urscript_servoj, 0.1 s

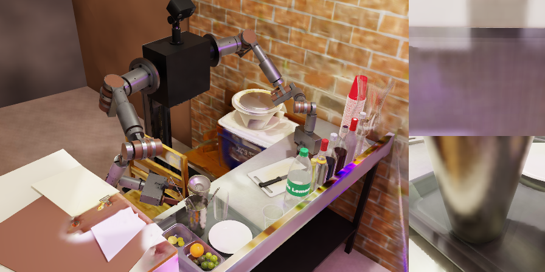R joints -22 61 -89 -101 124 -102 -18, 504 -397 92, 76 60 -24, 62 -79 1, 72. L joints -133 -78 131 -74 -37 100 57, 690 294 40, 0 0 -100, -97 25 0, 72. Torso joints 581. Base. Camera 1511 -1210 1283, -59 58 -56, 70 72 0
servoj([-0.3825, 1.0624, -1.5524, -1.7550, 2.1570, -1.7862, -0.3170]) # right
rq_move(0) # right
servoj([-2.3163, -1.3527, 2.2821, -1.2952, -0.6395, 1.7494, 0.9993]) # left
rq_move(0) # left
set_torso([0.581])
set_base([0.000, 0.000, 0.0000])

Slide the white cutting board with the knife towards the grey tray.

servoj([-2.3151, -1.3526, 2.2824, -1.2943, -0.6395, 1.7454, 1.0001]) # left
